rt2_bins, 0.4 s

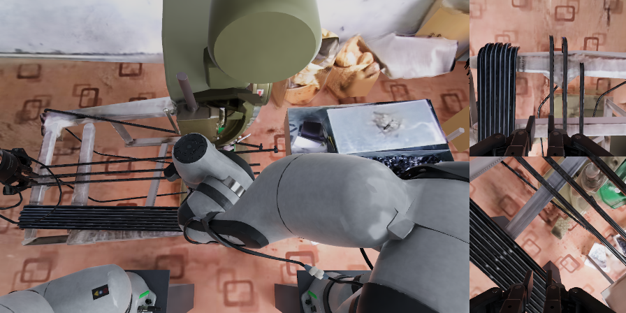R 279 55 262, -1 -4 -100, 72 -69 1, 20. L 324 579 300, 6 0 -100, 100 5 6, 19. Camera 55 -19 1130, 38 0 -92, 0 -100 0

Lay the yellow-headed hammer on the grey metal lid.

0 127 92 128 129 128 99 201 127 126 136 128 129 128 202
